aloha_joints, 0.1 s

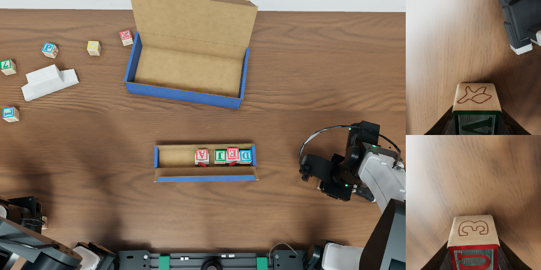R joints -16 87 38 -42 -1 -85, 202 -309 27, -1 0 -100, 93 -37 -1, 30. L joints 60 84 38 -43 1 -36, 101 432 28, 1 0 -100, 99 14 1, 30. Camera 40 41 903, 32 -2 -95, 0 -100 2
[1.048, 1.471, 0.663, -0.748, 0.018, -0.634, 0.32, -0.280, 1.520, 0.668, -0.730, -0.023, -1.488, 0.32]

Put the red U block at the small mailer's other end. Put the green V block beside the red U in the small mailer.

[1.048, 1.471, 0.663, -0.748, 0.018, -0.635, 0.20, -0.272, 1.490, 0.707, -0.763, -0.018, -1.479, 0.20]
